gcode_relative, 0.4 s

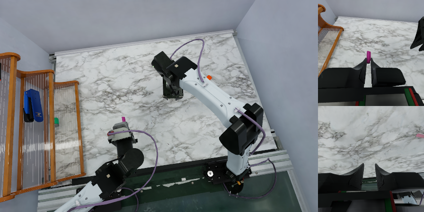R 360 -93 113, 15 -4 -99, -18 -98 2, 37. L 264 130 156, 97 8 -24, 9 -100 1, 11. Camera 149 -1 766, 27 -4 -96, -16 -99 0

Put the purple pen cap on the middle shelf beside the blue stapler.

T1 G91 G1 X3.9 Y-23.4 Z-5.0 A-1.1 B0.3 C8.1 S38.3
T2 G91 G1 X9.2 Y43.0 Z11.9 A-0.6 B-0.8 C7.9 S0.0
